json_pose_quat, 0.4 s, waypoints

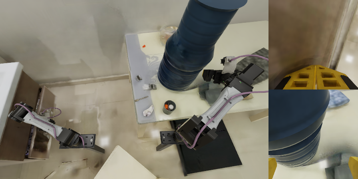R 276 -478 695, 85 -1 -53, -1 -100 0, 94. L 169 687 156, 17 62 -77, 35 -77 -54, 0. Camera -139 -33 1286, 48 -2 -88, -4 -100 0
{"right": {"position": [0.276, -0.478, 0.695], "rotation": [0.001, 0.875, -0.005, 0.485], "gripper": 0.094}, "left": {"position": [0.169, 0.687, 0.156], "rotation": [0.310, -0.929, -0.141, -0.141], "gripper": 0.000}}

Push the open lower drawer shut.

{"left": {"position": [0.170, 0.720, 0.175], "rotation": [0.337, -0.917, -0.151, -0.151]}}
